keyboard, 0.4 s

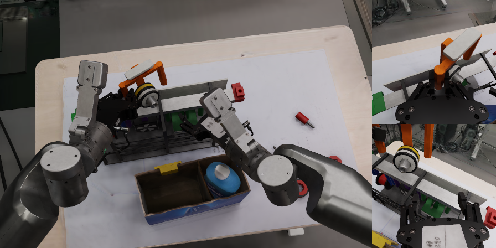R 24 775 327, -53 45 72, 77 -10 63, 63. L -124 734 344, 24 53 81, 97 -14 -19, 14. Camera 1030, 0 93 36, 100 0 0

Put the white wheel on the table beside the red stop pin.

R> a63 r2 s2 i10 e6 j11 L> x14
